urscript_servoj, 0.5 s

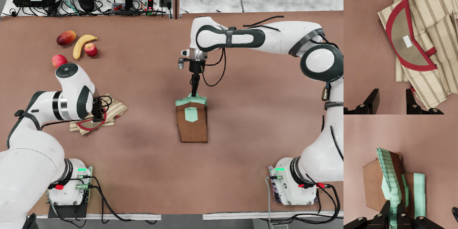R joints -1 61 54 -81 -13 96 -34, 380 -75 92, -68 8 -73, 73 -5 -68, 12. L joints 16 -48 -58 -167 -48 122 -96, 249 368 135, -5 3 -100, 99 14 -5, 39. Camera -94 19 1036, 36 2 -93, 0 -100 -2
servoj([-0.0219, 1.0726, 0.9499, -1.4210, -0.2219, 1.6681, -0.5921]) # right
rq_move(221) # right
servoj([0.2716, -0.8442, -1.0134, -2.9060, -0.8373, 2.1337, -1.6813]) # left
rq_move(143) # left

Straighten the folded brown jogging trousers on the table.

servoj([-0.0213, 1.1280, 0.9574, -1.4091, -0.2545, 1.6349, -0.5940]) # right
rq_move(255) # right
rq_move(141) # left
